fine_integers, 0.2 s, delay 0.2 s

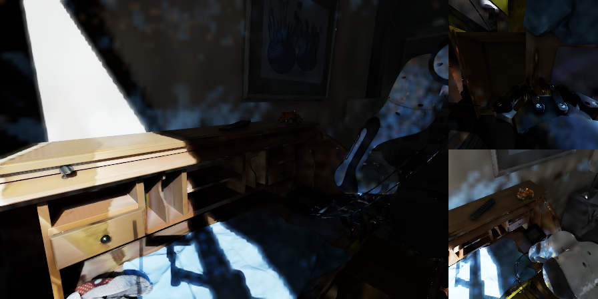R 414 -195 206, 0 0 -100, 100 1 0, 34. Camera 170 671 722, 75 -63 -22, -65 -76 -1
41404,-19492,20605,-22111,-22292,-33,3352

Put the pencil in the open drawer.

41507,-19578,20505,-22131,-22304,-19,3039
